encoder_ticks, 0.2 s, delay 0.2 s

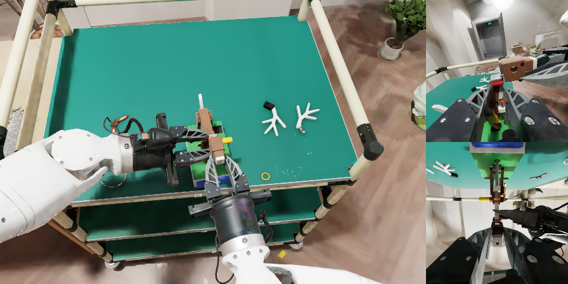R joints -49 -51 2 -113 -136 10 69, 478 -35 174, 99 14 -3, -14 99 0, 24. L joints 14 -56 20 -63 -72 -28 -40, 526 -18 150, 17 -95 -25, -97 -12 -19, 21. Camera 179 6 746, 51 -5 -86, -9 -100 1
1486,1466,2072,758,502,2163,2834,24,2206,1407,2272,1333,1234,1729,1592,21

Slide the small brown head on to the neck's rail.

1496,1465,2075,771,514,2161,2817,0,2206,1406,2272,1334,1234,1729,1593,0
